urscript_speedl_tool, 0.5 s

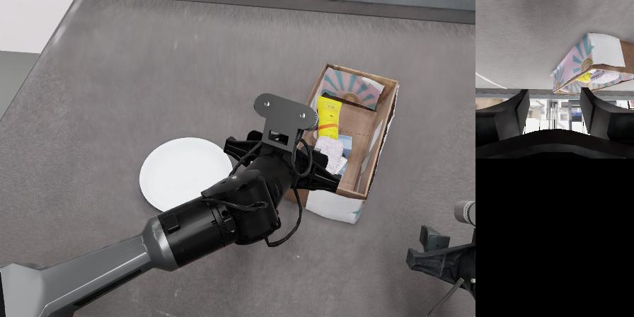R 300 516 244, 9 61 79, -99 1 11, 64. L 87 489 378, 35 55 76, -91 0 41, 65. Camera 704, 0 81 59, 100 0 0

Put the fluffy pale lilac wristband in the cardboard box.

halt
